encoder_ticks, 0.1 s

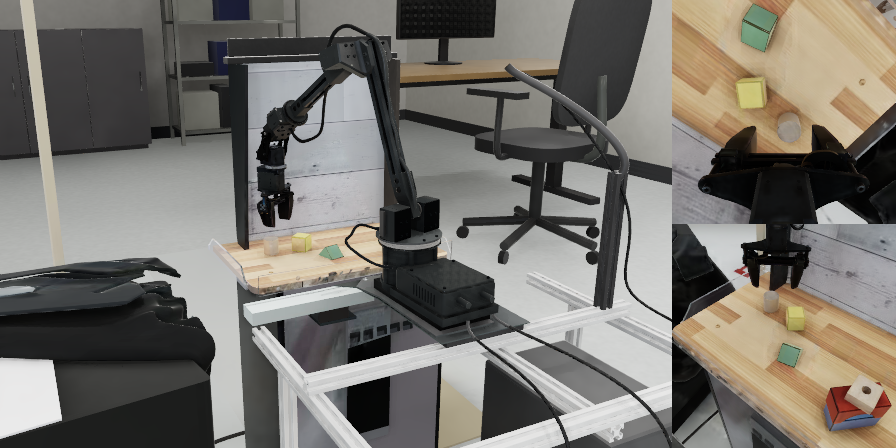R joints 14 19 15 1 55 -24, 326 81 73, 0 0 -100, -60 80 0, 51. Camera -836 561 436, 85 -44 -29, -46 -89 -1
2204,2261,2213,2062,2677,1778,51

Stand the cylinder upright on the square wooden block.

2216,2281,2204,2063,2657,1761,52
